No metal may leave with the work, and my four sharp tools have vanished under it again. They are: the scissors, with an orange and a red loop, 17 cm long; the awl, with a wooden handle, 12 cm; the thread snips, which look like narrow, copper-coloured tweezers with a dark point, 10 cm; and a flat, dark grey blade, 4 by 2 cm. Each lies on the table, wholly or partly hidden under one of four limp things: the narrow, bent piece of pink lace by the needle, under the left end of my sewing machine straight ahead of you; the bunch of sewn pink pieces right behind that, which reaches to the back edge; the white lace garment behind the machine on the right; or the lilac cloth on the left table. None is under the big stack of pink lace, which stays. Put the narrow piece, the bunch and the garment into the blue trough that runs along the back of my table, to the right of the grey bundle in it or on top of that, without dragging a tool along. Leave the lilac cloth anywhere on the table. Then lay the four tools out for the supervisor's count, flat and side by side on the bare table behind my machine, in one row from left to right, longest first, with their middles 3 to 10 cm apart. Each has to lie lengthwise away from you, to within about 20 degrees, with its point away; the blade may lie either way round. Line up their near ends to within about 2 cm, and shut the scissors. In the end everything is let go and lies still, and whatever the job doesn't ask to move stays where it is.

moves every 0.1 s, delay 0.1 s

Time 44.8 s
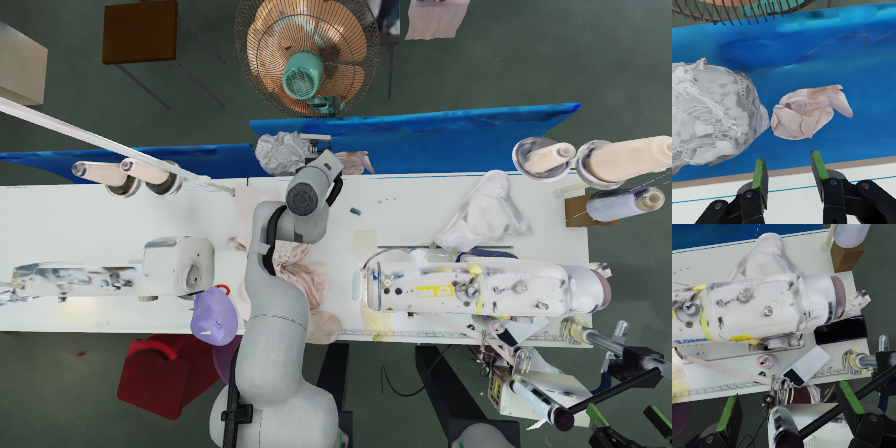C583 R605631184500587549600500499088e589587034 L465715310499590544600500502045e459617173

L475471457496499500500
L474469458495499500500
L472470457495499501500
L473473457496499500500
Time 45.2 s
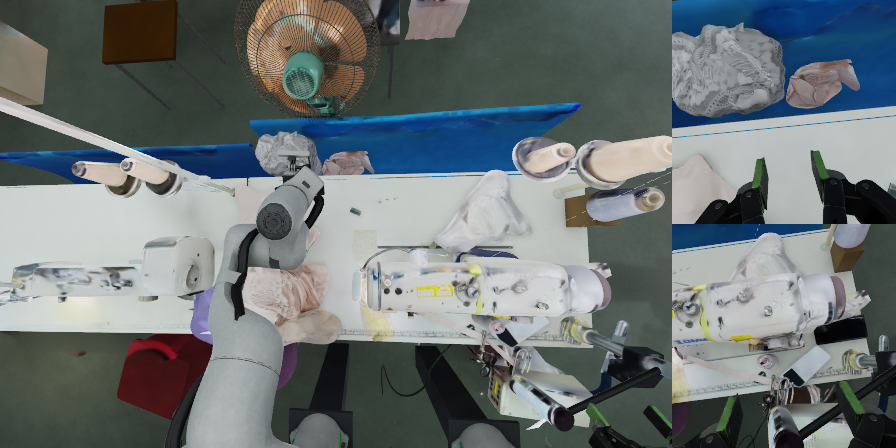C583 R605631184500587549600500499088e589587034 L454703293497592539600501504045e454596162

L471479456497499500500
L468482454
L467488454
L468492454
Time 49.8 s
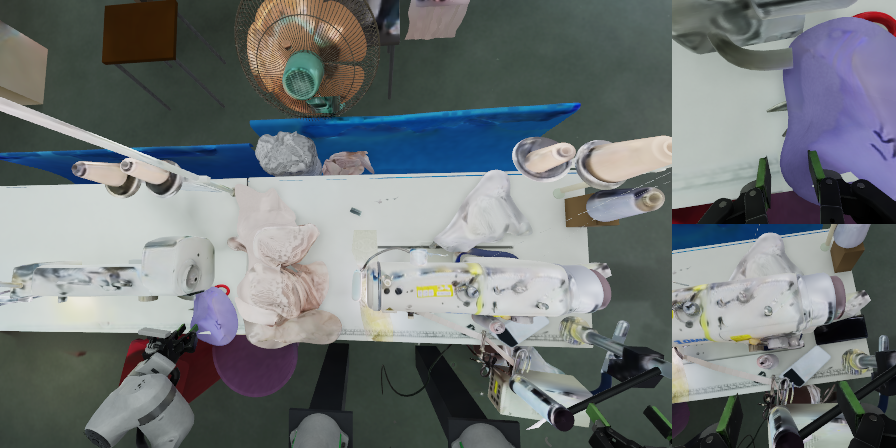C583 R605631184500587549600500499088e589587034 L353724179501591542600500500039e417578117

L499503500
L499504501
L499504501
L498504500
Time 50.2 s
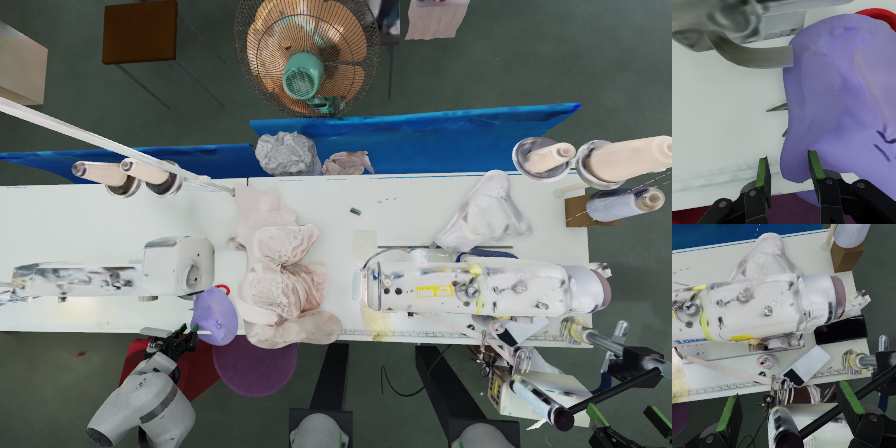C583 R605631184500587549600500499088e589587034 L353725179501591542600500500039e416579117

L498504500
L499504500
L499504500
L499505500
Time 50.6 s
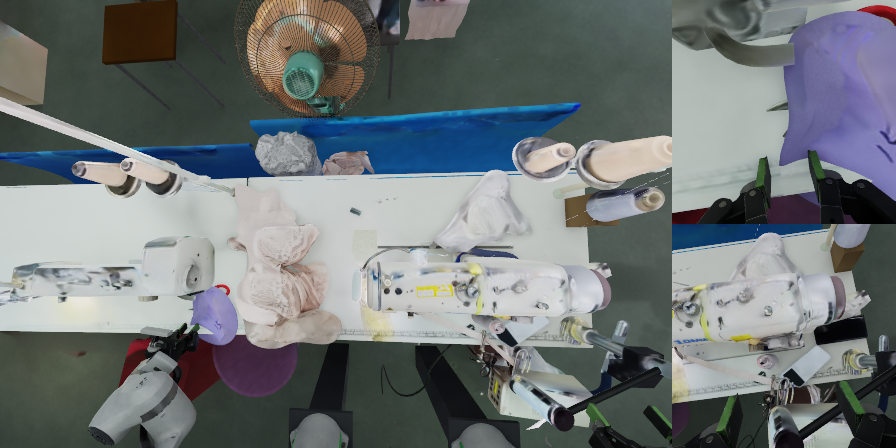C583 R605631184500587549600500499088e589587034 L353726179500591542600500500039e415579117

L500500500
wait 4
L500501500500500500493
L500502500500500500493
L500502499500500500462
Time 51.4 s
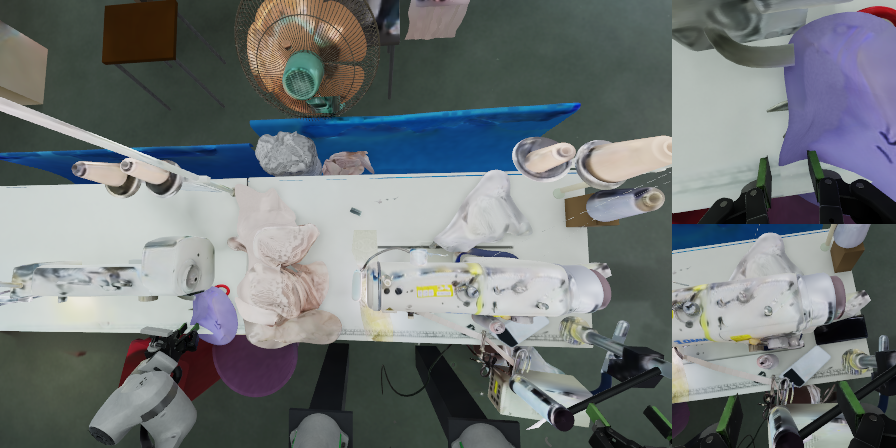C583 R605631184500587549600500499088e589587034 L353726179500591542600500500035e415579117

L500500499500500500468
L500499499500500500470
L500498499500500500481
L500498499500500500491
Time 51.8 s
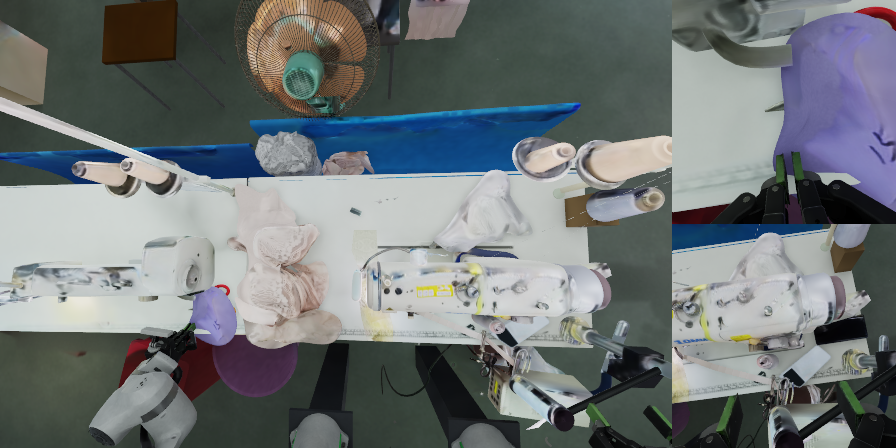C583 R605631184500587549600500499088e589587034 L353726179500591542600500500004e416579117

hold
hold
hold
hold
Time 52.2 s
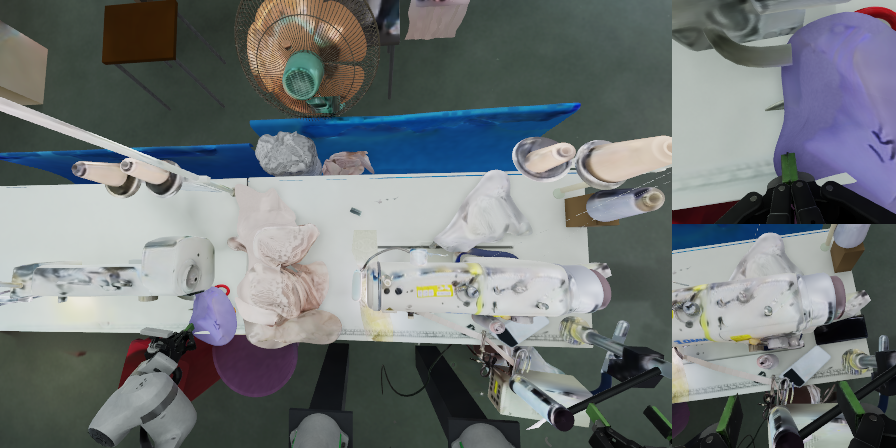C583 R605631184500587549600500499088e589587034 L353725179500591542600500500000e416579117

hold
hold
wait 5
L500497501500501500514
L500494502500502500511
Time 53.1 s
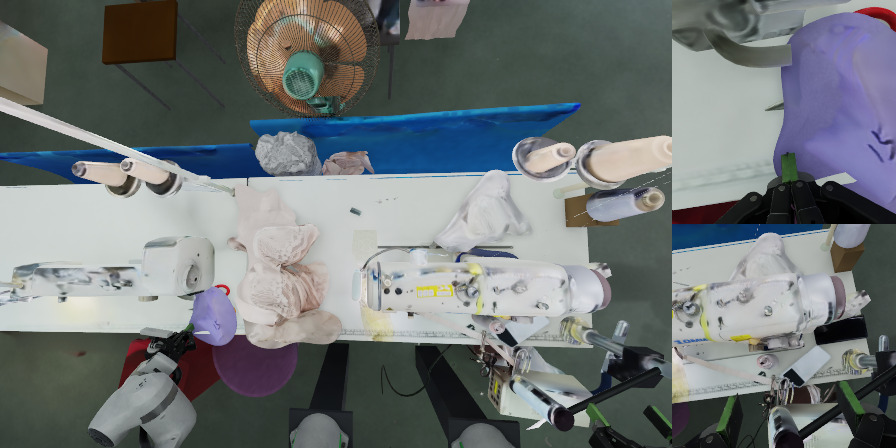C583 R605631184500587549600500499088e589587034 L353725179500591542600500499001e416579117

L500493502500502500509
L500494502500503500511
L500496503500504500511
L500496503500503500512
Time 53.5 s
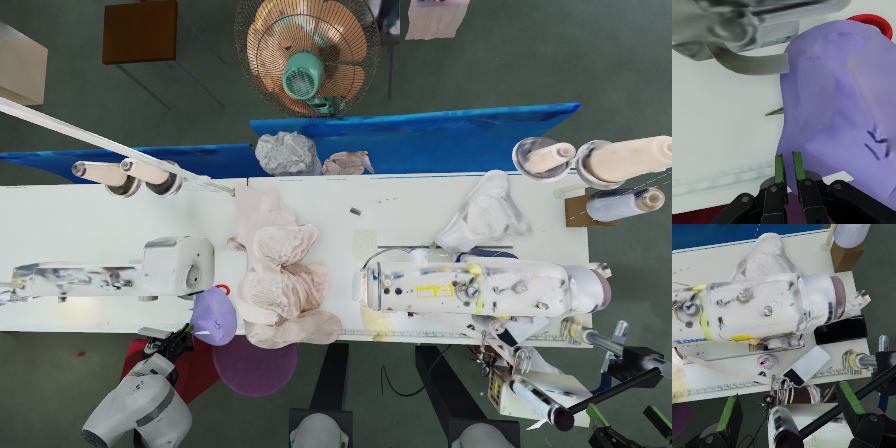C583 R605631184500587549600500499088e589587034 L353723180502591542600500495016e417578117

L499497505500502500509
L500498506500503500506
L500498506500503500505
L499500506500503500506
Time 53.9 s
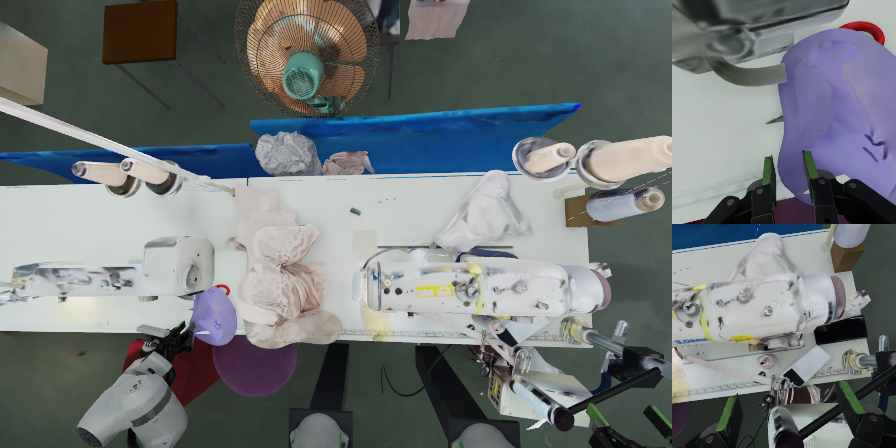C583 R605631184500587549600500499088e589587034 L353721182504591542600500491030e418577117

L499501506500503500507
L498501507500502500505
L498504505
L499506505500501500500
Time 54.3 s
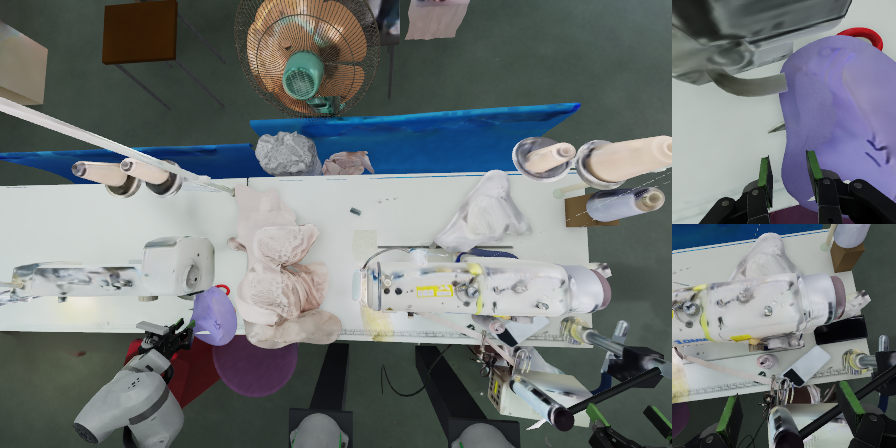C583 R605631184500587549600500499088e589587034 L353721184505591542599500488036e417578118

L500506505
L499505503
L499505501
L499506501
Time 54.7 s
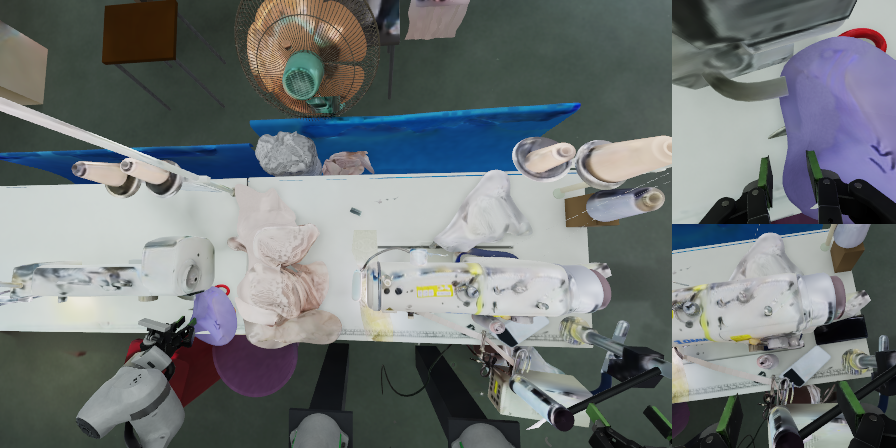C583 R605631184500587549600500499088e589587034 L353723185506591542599500487036e416579119

L499506501
L499504501
L499504501
L499504501
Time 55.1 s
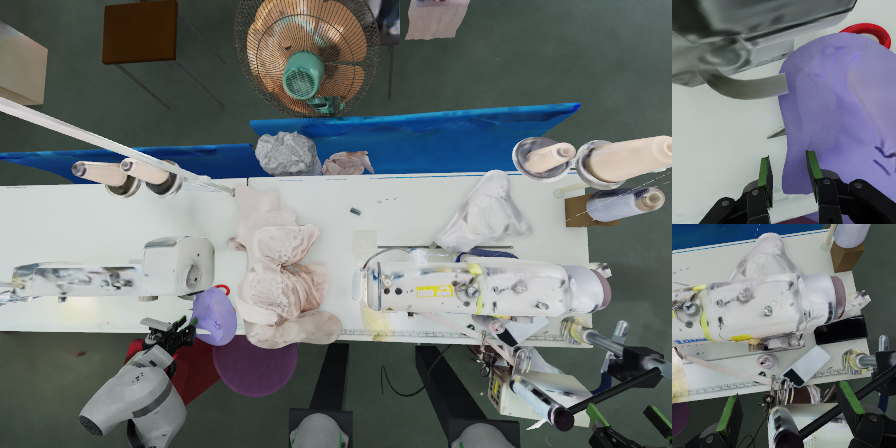C583 R605631184500587549600500499088e589587034 L353724185506591542599500487036e415580119

L499505501
L499504501
L499504501
L499504501
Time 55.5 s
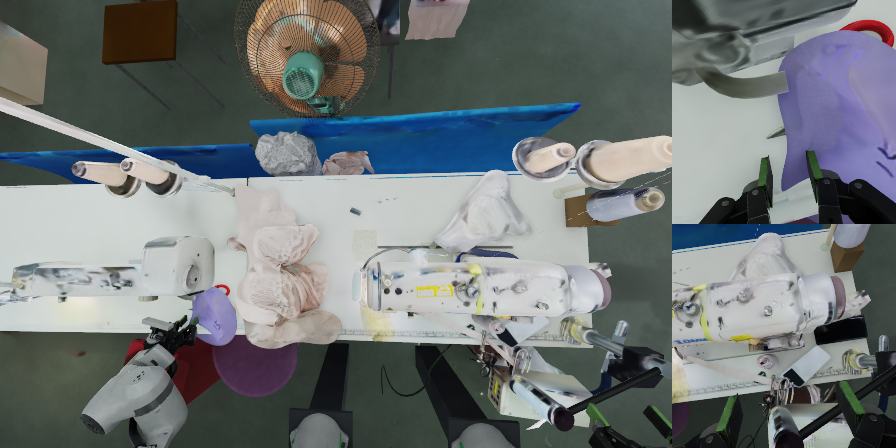C583 R605631184500587549600500499088e589587034 L353726185506591542599500487036e414581119

L499505501
L500505501
L500500500
hold
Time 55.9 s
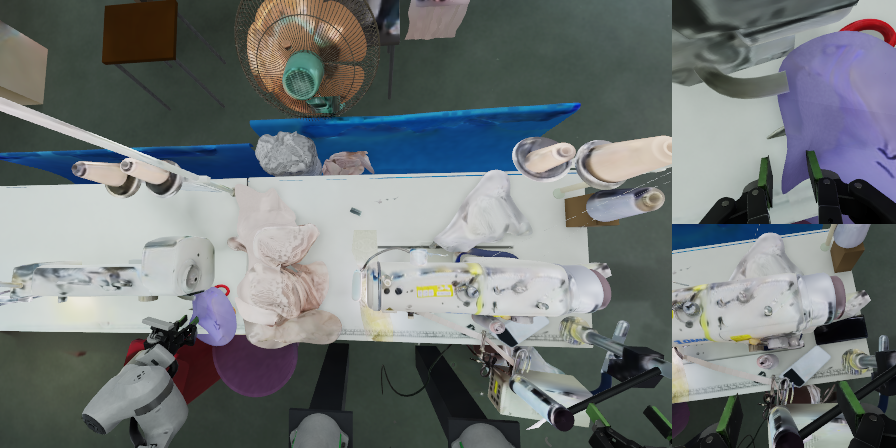C583 R605631184500587549600500499088e589587034 L353726185506591542599500487036e414581119

hold
hold
hold
hold
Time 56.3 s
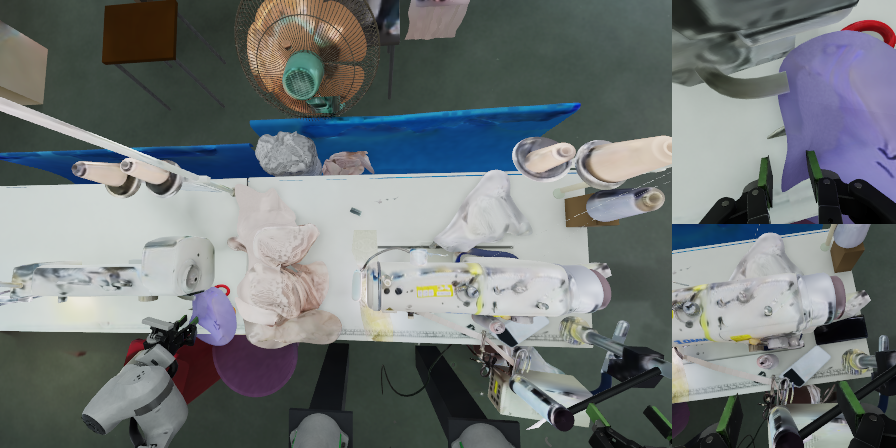C583 R605631184500587549600500499088e589587034 L353726185506591542599500487036e414581119

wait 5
L500501500
hold
L500501500500500500464
L500501500500500500464
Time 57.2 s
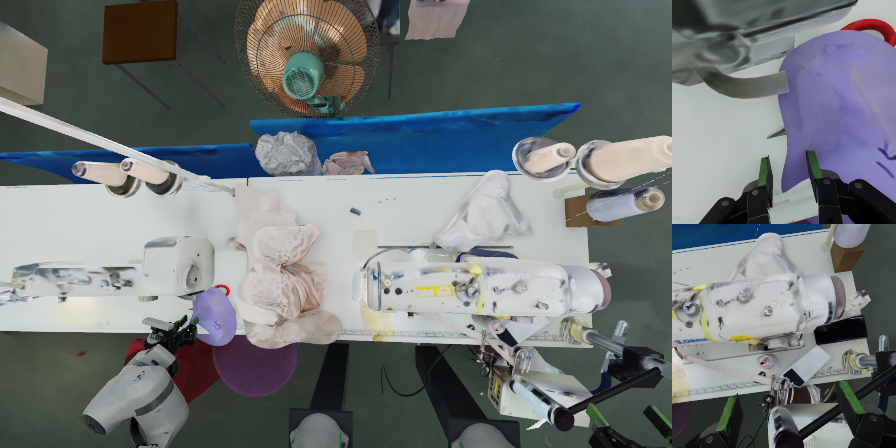C583 R605631184500587549600500499088e589587034 L353726185506591542599500487035e414581119

L500501500500500500466
L499502500500500500477
L500502500500500499487
L500502500500500499492
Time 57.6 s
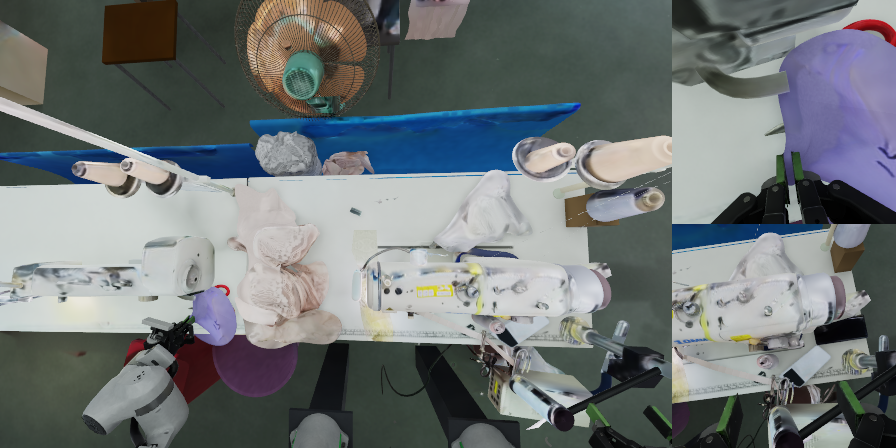C583 R605631184500587549600500499088e589587034 L353726185505591542599500487009e414581119

L501502500500500499492
L501502500499500500492
hold
hold
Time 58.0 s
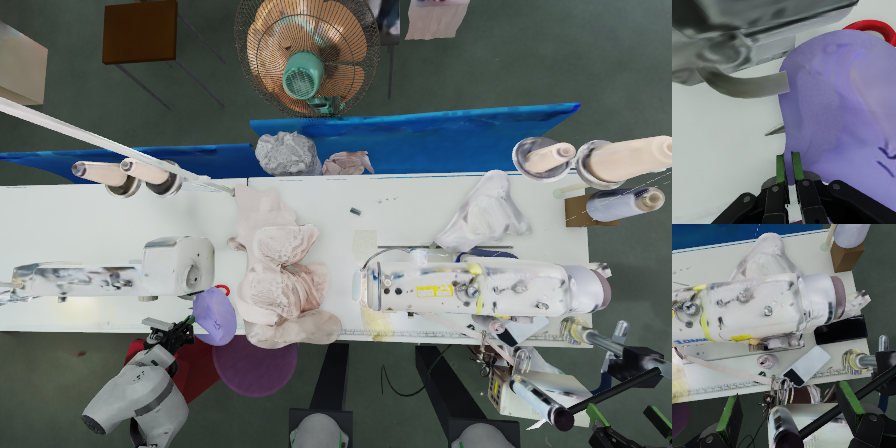C583 R605631184500587549600500499088e589587034 L353726185506591542599500487009e414581119

hold
hold
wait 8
L498479499500499499492
L496456497501498499491
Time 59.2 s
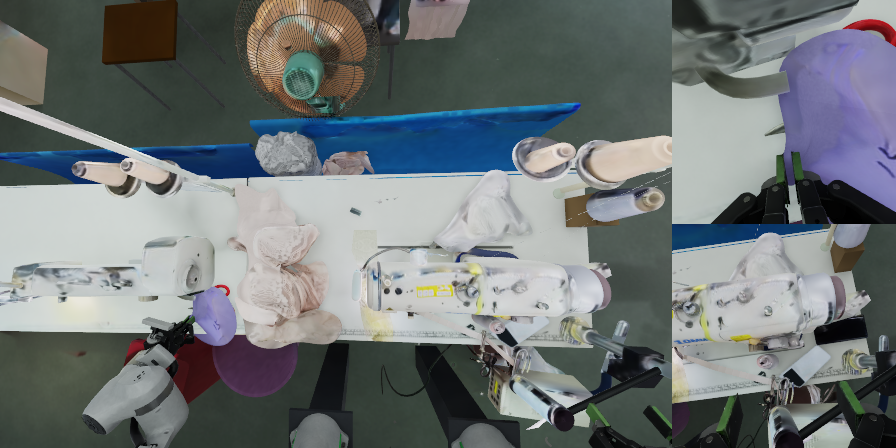C583 R605631184500587549600500499088e589587034 L353725185506591542599500487009e416580119

L493437496502498500492
L493439495502498500491
L476461499501497499491
L459473502501497499492
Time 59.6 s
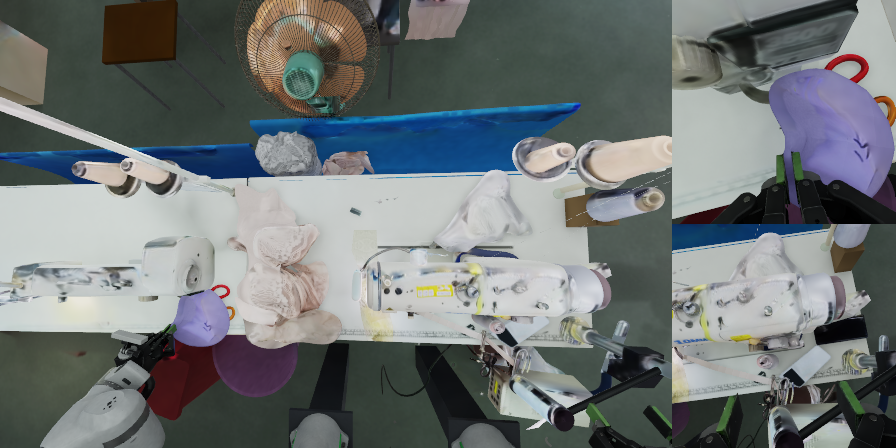C583 R605631184500587549600500499088e589587034 L349704184504589545600501491009e425572114

L446492506501497499492
L446505508501498499491
L450516512501498499492
L454518513502498499492
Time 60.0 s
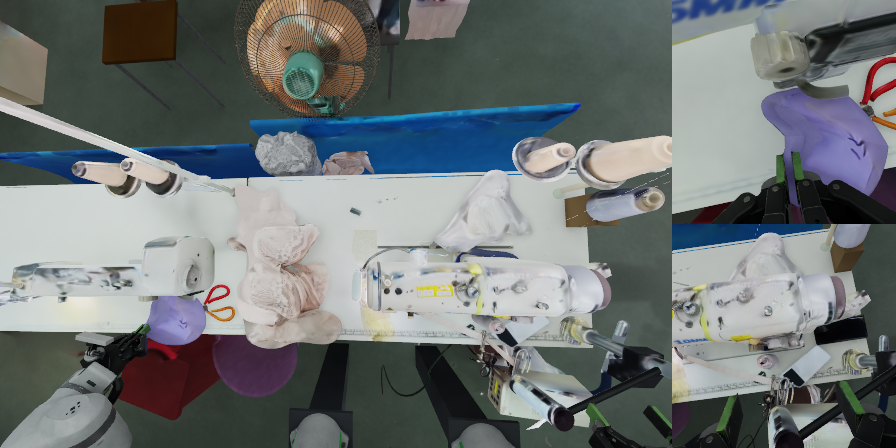C583 R605631184500587549600500499088e589587034 L329702185503589546600500495009e417578116

L460520514502498500491
L465523515
L467525517501498500492
L466525517
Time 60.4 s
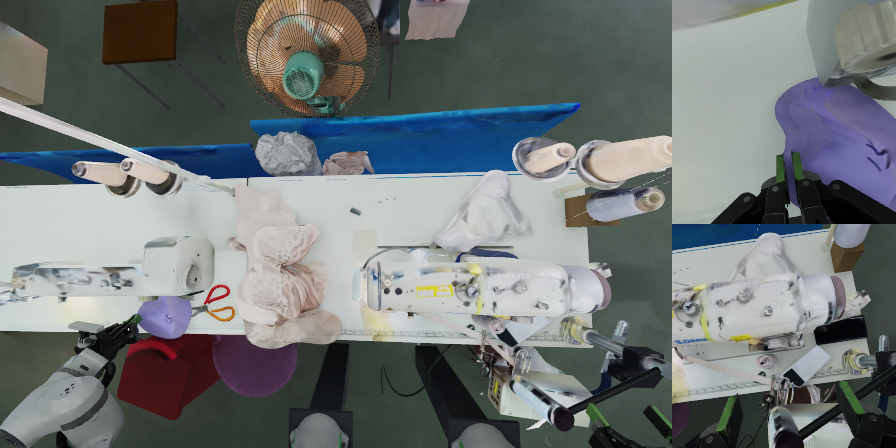C583 R605631184500587549600500499088e589587034 L314712190502587549600500497009e404592119

L469522514501498500492
L474518512
L482510508
L487506506500499500492
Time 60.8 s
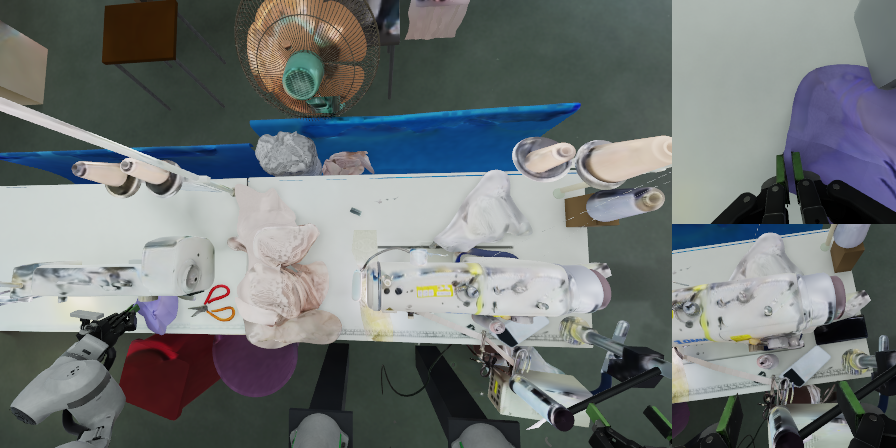C583 R605631184500587549600500499088e589587034 L303723195501587550600500499009e396605123

L492500503
L496498501
L497496501
L498496500
